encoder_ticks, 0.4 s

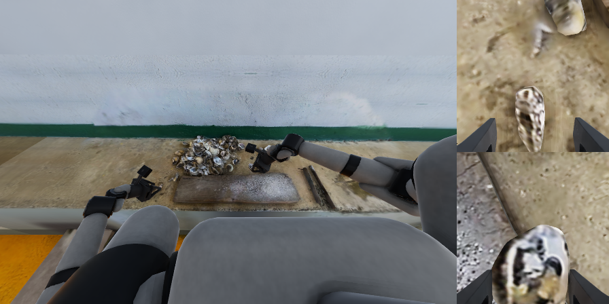R joints -31 48 -50 -116 25 55 -26, 467 -78 84, 18 40 -90, 89 -45 -2, 45. L joints 42 48 44 -121 16 30 -57, 385 420 36, 57 -34 -75, -51 -86 1, 46. Torso joints 347. Base. Camera 66 60 612, 70 0 -72, 0 -100 0
1699,2590,1484,724,2327,2678,1757,45,2525,2591,2554,675,2234,2386,1402,46,347,0,0,2048

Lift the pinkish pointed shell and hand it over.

1656,2606,1476,839,2231,2540,1597,0,2508,2591,2519,706,2222,2355,1402,46,347,0,0,2048
